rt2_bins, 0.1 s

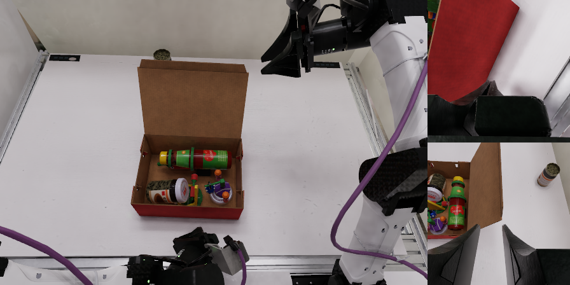R 419 -126 319, 11 93 -36, 99 -8 10, 30. L 136 8 48, 70 -46 -54, -71 -39 -58, 4. Camera -1 5 702, 51 -4 -86, -2 -100 4

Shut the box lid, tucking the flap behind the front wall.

0 129 128 128 129 129 128 169 129 129 127 128 128 128 248
